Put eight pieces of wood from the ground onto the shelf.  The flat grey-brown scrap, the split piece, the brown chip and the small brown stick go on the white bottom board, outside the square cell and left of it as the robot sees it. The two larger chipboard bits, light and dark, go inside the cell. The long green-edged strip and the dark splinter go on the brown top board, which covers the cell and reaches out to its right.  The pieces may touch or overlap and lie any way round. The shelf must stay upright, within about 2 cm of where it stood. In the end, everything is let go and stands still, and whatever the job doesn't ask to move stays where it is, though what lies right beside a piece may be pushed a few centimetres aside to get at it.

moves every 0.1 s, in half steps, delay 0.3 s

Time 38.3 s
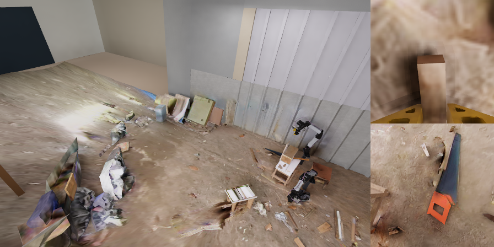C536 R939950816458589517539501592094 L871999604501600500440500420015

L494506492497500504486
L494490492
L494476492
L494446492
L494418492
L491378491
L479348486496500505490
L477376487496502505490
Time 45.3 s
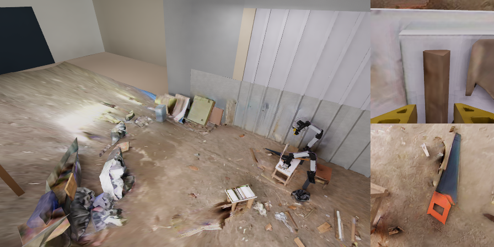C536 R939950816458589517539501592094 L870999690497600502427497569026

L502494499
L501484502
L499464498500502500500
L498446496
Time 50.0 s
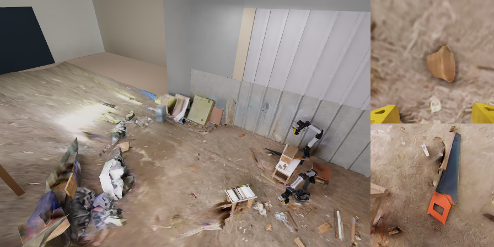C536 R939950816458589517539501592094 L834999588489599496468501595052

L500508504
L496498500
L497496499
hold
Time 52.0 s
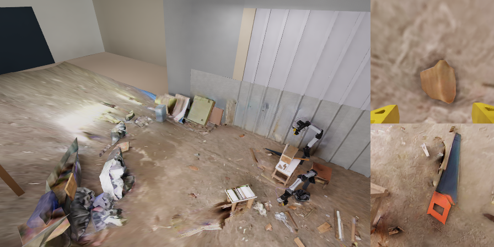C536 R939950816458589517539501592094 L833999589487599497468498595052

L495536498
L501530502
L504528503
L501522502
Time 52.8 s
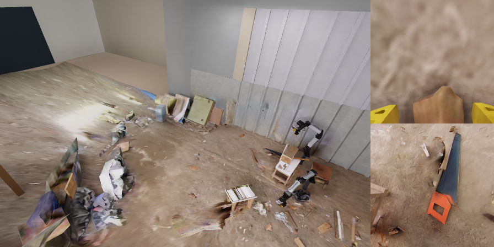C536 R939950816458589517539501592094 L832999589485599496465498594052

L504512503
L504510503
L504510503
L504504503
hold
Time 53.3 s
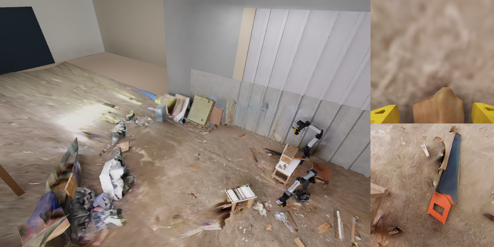C536 R939950816458589517539501592094 L832999589485599496465498594052

L500500500500500500460
L502500499500500500460
L501500497498500501465
L501500497498500501467
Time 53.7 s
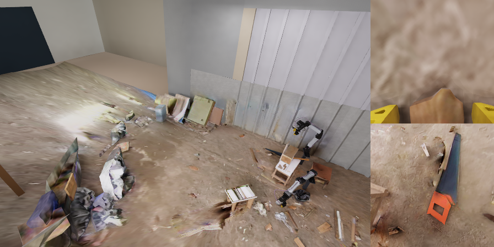C536 R939950816458589517539501592094 L832999589486599497464498593043

L504500498500500500467
L504500498499500498467
L504486498
L504470498
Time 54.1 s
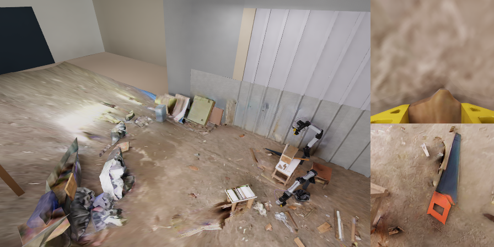C536 R939950816458589517539501592094 L832999590486599497464497593034

L504440498
L501412497
L485372490
L466338479494500510490
L460362476493500513490
L466402479495500512490
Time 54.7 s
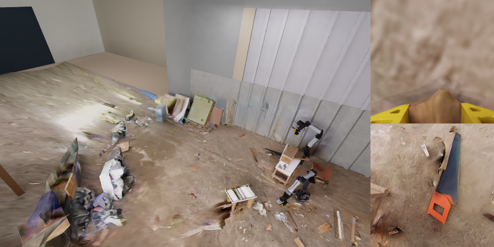C536 R939950816458589517539501592094 L837999592491600500464497593034

L481450490497500506490
L496480497
L498484496
L494480497
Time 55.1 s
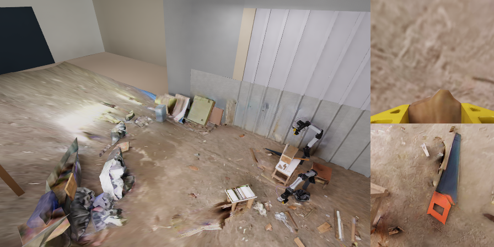C536 R939950816458589517539501592094 L832999590486599497464498593034

L493480495
L492480493
L490482494
L490482494
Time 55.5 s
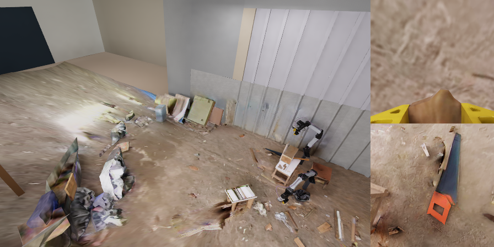C536 R939950816458589517539501592094 L833999590487599498464498593034

L490482494
L490486494
L494494497
hold
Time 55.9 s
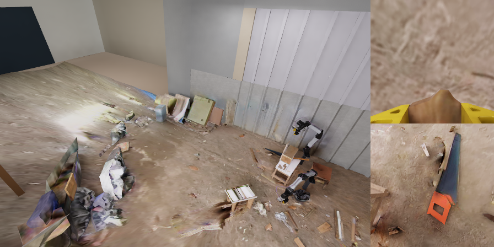C536 R939950816458589517539501592094 L833999590487599498464498593034

hold
hold
hold
hold
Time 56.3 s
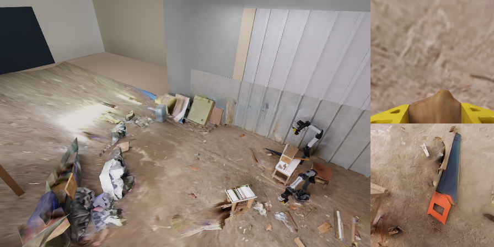C536 R939950816458589517539501592094 L832999589486599497464498593034

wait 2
L501504502
L503506501
L504506503
L507494517
L511484530502498499490
L520458559501494497490
L513428577500492500490
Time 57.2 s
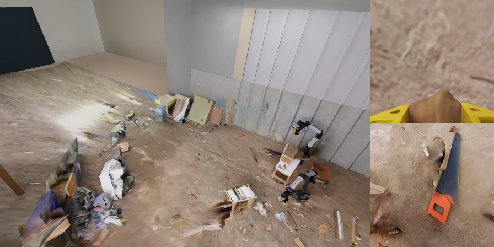C536 R939950816458589517539501592094 L832999589486599497464498593034

L503398591498488505490
L496384595496486509490
L507388598497484506490
L517398600497482504490
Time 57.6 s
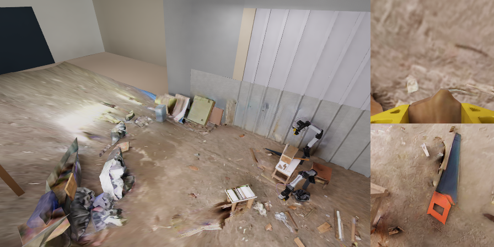C536 R939950816458589517539501592094 L838999599492600500463497593034

L527408601500480500490
L533412605501478497490
L537410605501478497490
L543408606502478495490
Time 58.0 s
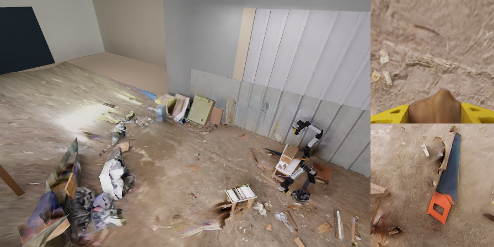C536 R939950816458589517539501592094 L838999616488599498459497591034

L547408606502478495490
L548410604501478493490
L553412603502478490490
L557414603501478488490
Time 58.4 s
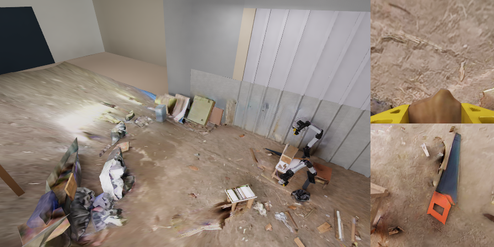C536 R939950816458589517539501592094 L841999634487599498453496588034

L559416602501478488490
L558412601501478488490
L549424587500478491490
L543436577498478492490
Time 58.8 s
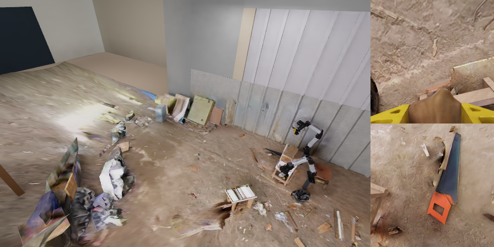C536 R939950816458589517539501592094 L845999652488599499448495585034

L545450567498480492490
L547466568498482492490
L546474570498482492490
L544478574497482495490
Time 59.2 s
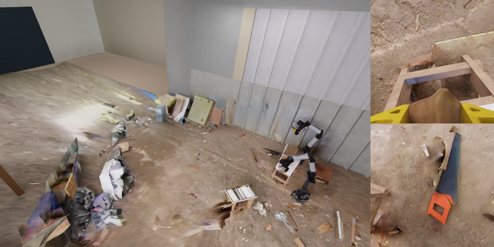C536 R939950816458589517539501592094 L850999669490599500443494582034

L531482549496486497490
L531486549497486499490
L533490553497486499490
L536490564497484499490
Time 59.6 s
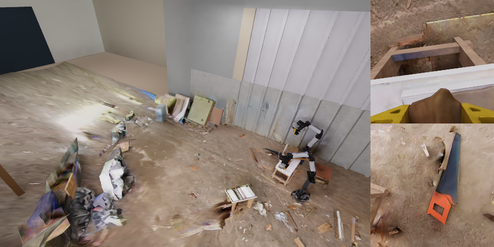C536 R939950816458589517539501592094 L855999682493600500439496579034

L531490554497488499490
L531492554499486498490
L530496557498486496490
L536498567497484495490
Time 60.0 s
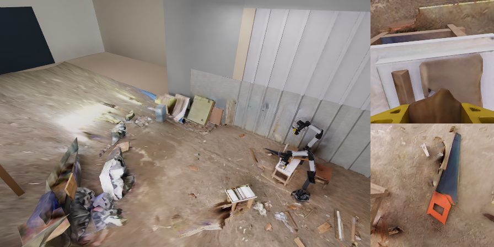C536 R939950816458589517539501592094 L859999692493600500436496577034

L532502556497488495490
L535520554495488491490
L539534552494486489490
L530534540493488490490
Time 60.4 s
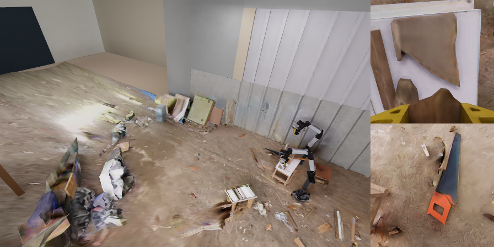C536 R939950816458589517539501592094 L863999704491600502434493575034

L528540535494490492490
L520546525494490494490
L511558512494492494490
L506568503494494494490
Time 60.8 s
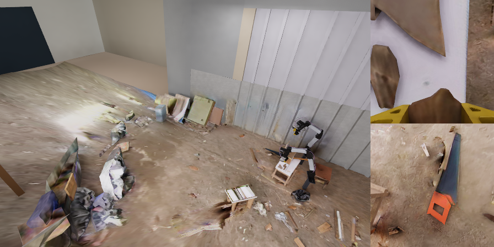C536 R939950816458589517539501592094 L867999713493600501431494573034

L510568497494496494490
L512560493494498494490
L511544494495498496490
L509534495495498496490
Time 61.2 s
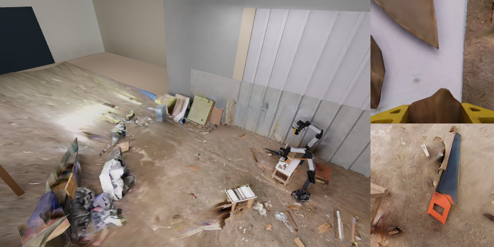C536 R939950816458589517539501592094 L867999716493600501429494570034

L511530494494498494514
L514530493494498492513
L516530492494500492512
L516528492494500492500
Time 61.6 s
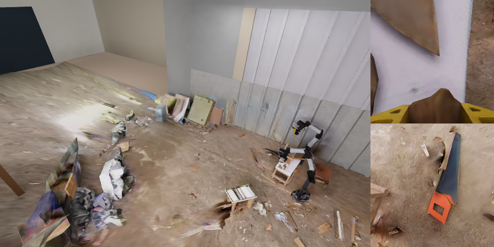C536 R939950816458589517539501592094 L867999716492600502429493570034

L516524492494500492500
L511516494495500496500
L507496496
L503480496
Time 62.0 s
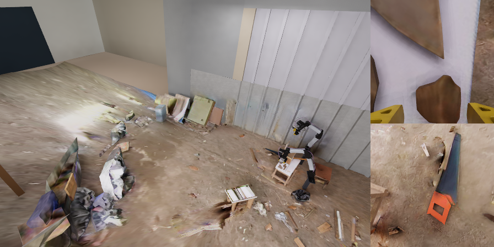C536 R939950816458589517539501592094 L868999716494600500429495570045

L498456492
L496434488
L480412467501502506509
L472398447503504510509
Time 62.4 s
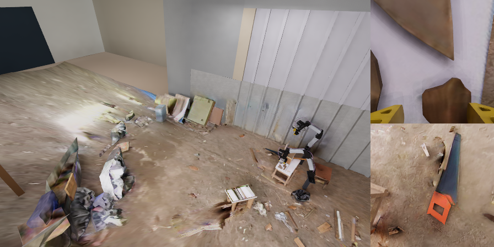C536 R939950816458589517539501592094 L869999715495600499429497570045

L469400433503504510511
L465402435504506512506
L477426460503508510500
L491448478502508508500
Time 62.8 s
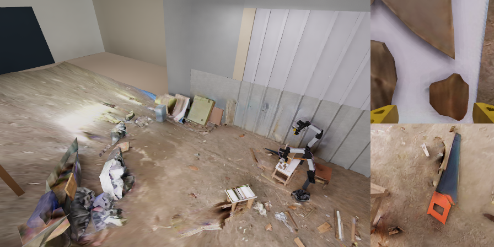C536 R939950816458589517539501592094 L867999712496600498428498570054

L497462490501506506500
L496464493502506508500
L494464494502504508500
L494464494502504508500
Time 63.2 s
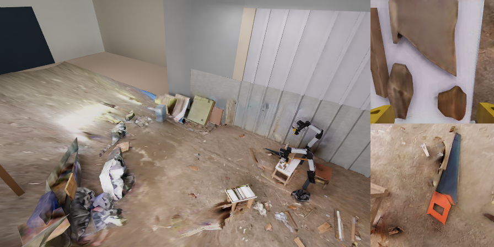C536 R939950816458589517539501592094 L864999705495600499429497570059

L495468496502502508500
L495474498501502506500
L496486500
L497498499
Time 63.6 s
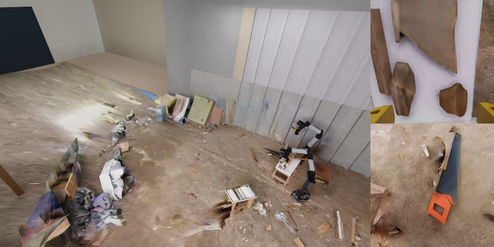C536 R939950816458589517539501592094 L864999705494600500430496571059

L499504498
L500504500
L500504500
L500504500
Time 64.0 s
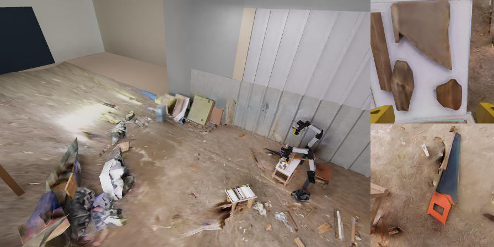C536 R939950816458589517539501592094 L864997705491600500431493572059

L500504500
L500504500
L500504500
L500504500
hold
L497506495
L486514482
L470528460
L452544430
L440564403
L435582378
L434596358499506498500
L439604338500510500500
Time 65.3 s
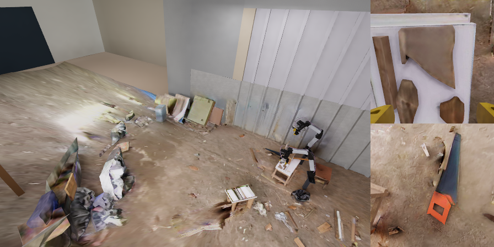C536 R939950816458589517539501592094 L859999697490600500429493570059

L450608320501512502500
L467612305502514504500
L486614295503516505500
L510616289502518508500
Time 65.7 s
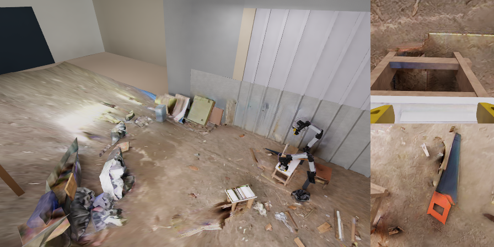C536 R939950816458589517539501592094 L850999671492600498426496568059

L534616290502520508500
L558612297500520509500
L581608310499520512500
L601604327497522511500
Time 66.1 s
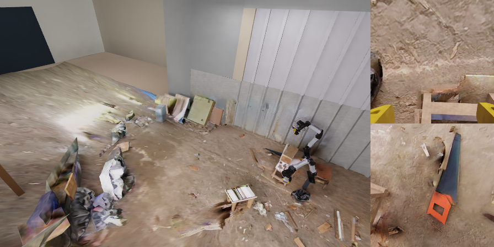C536 R939950816458589517539501592094 L852999634494600497425497566059

L614598347495522512500
L618590368495522512500
L619582392495522512500
L615572414492520511500
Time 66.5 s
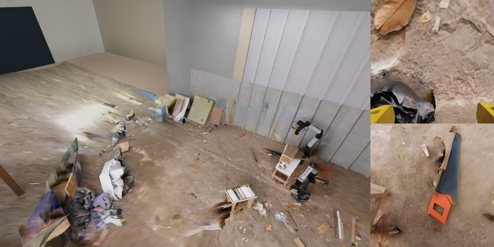C536 R939950816458589517539501592094 L870999601494600496425498566059

L607564437492520511500
L593556453494518510500
L573546466494516510500
L551538480496514509500
